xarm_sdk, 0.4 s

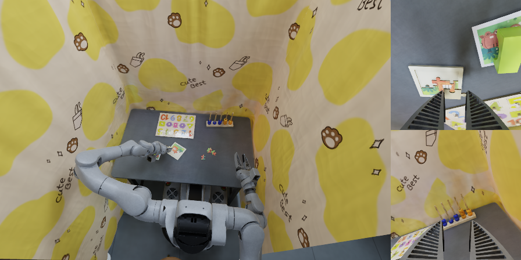R 426 -262 212, 97 16 -17, 7 -91 -41, 47. L 519 222 60, 49 -30 -82, 49 87 -4, 36. Camera -159 3 1384, 54 2 -84, 8 -100 2
right.set_servo_cartesian([426.3, -262.0, 212.4, -112.8, -63.3, -60.3])
right.set_gripper_position(334)
left.set_servo_cartesian([519.2, 222.2, 59.6, -177.5, 35.0, 152.3])
left.set_gripper_position(257)

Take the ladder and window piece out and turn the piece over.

right.set_servo_cartesian([426.5, -261.8, 212.6, -112.7, -63.3, -60.4])
right.set_gripper_position(335)
left.set_servo_cartesian([521.0, 200.1, 67.1, -176.2, 35.1, 154.6])
left.set_gripper_position(229)
